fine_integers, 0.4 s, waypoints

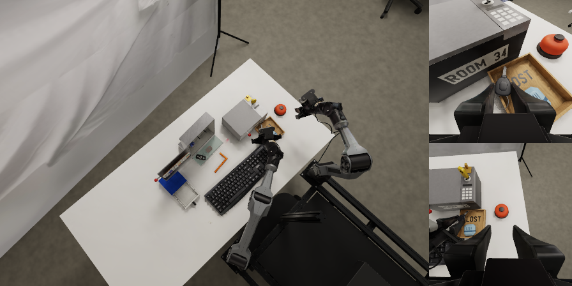R 296 -437 200, 52 -5 -86, -11 -99 -1, 39. L 355 -257 34, 61 -38 -69, -54 -84 -2, 29. Camera 189 252 1434, 21 -19 -96, -68 -73 -1
29630,-43652,20042,30023,-1631,8395,3905,35452,-25725,3415,25997,-7808,11143,2860

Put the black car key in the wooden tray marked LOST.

29624,-43661,20039,30018,-1622,8387,4006,35623,-27033,4107,24894,-8973,11252,2412
